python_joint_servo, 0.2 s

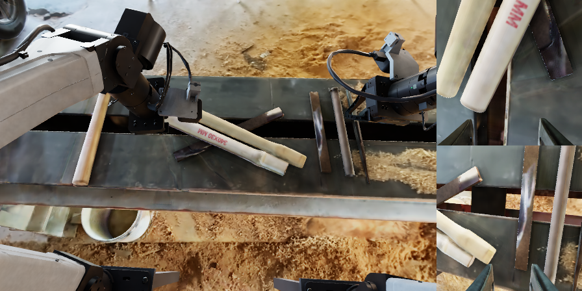R joints -9 89 74 -61 -19 -9, 329 -241 147, 28 30 -91, 10 -95 -28, 30. L joints -17 94 70 -52 1 70, 330 151 101, 23 -8 -97, -97 -7 -22, 51. Camera 49 3 554, 44 5 -90, 5 -100 -3
right.servo_j([-0.150, 1.553, 1.290, -1.061, -0.339, -0.159])
right.gripper.move(0.030)
left.servo_j([-0.289, 1.637, 1.222, -0.912, 0.011, 1.222])
left.gripper.move(0.051)

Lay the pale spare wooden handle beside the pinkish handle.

left.servo_j([-0.438, 1.601, 1.111, -0.726, -0.065, 1.526])
left.gripper.move(0.052)
